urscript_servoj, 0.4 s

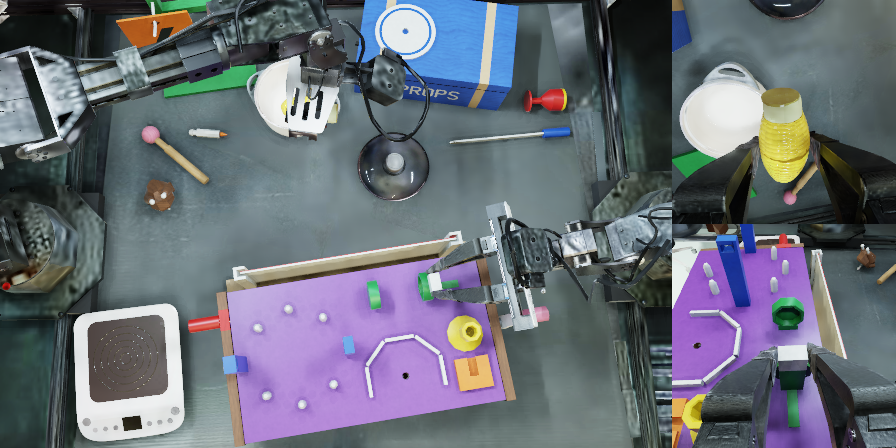R joints 15 -23 64 19 -23 -14, -74 -110 178, -14 93 -35, 99 14 -2, 22. L joints 22 23 -15 -2 84 30, 174 54 144, -5 5 -100, -99 15 6, 38. Camera -163 12 949, 21 1 -98, -2 -100 -1
servoj([0.2642, -0.3989, 1.1175, 0.3389, -0.4022, -0.2463]) # right
rq_move(166) # right
servoj([0.3896, 0.4061, -0.2568, -0.0299, 1.4600, 0.5265]) # left
rq_move(103) # left

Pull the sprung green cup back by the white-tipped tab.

servoj([0.2664, -0.3983, 1.1169, 0.3493, -0.4029, -0.2544]) # right
rq_move(185) # right
servoj([0.3210, 0.3781, -0.3364, -0.0543, 1.5286, 0.7934]) # left
rq_move(255) # left
